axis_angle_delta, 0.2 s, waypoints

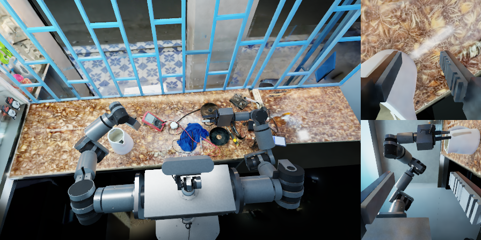R 416 -130 337, 1 100 -3, 0 -3 -100, 49. L 465 306 196, 7 -10 -99, -58 -81 4, 34. Camera -110 17 1332, 47 -1 -88, -6 -100 -2

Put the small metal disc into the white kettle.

right position: -0.3 0.4 -0.1; rotation: 0.15 0.17 0.97 0.4; gripper: 4.8
left position: 0.8 -6.9 -7.0; rotation: -0.07 -0.01 -1.00 7.0; gripper: 3.4
